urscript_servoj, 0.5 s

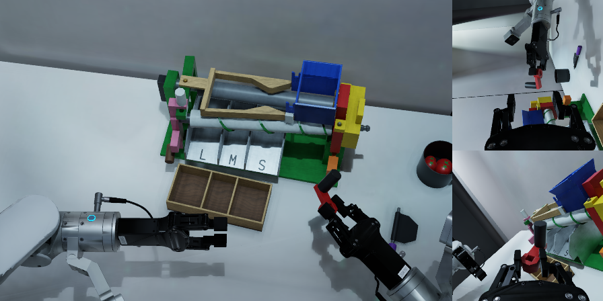R joints 18 42 -36 -84 79 -2 36, 519 -109 162, 61 77 17, 72 -45 -53, 24. L joints -49 50 68 -80 45 -51 25, 451 54 176, 14 -99 0, 1 0 -100, 51. Camera 103 -15 1043, 48 8 -87, 15 -99 0
servoj([0.3180, 0.7349, -0.6321, -1.4718, 1.3727, -0.0359, 0.6369]) # right
rq_move(169) # right
servoj([-0.8588, 0.8679, 1.1906, -1.3889, 0.7885, -0.8854, 0.4379]) # left
rq_move(70) # left

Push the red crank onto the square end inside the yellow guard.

servoj([0.2342, 0.7030, -0.5289, -1.5579, 1.6057, -0.0037, 0.3551]) # right
rq_move(255) # right
rq_move(69) # left
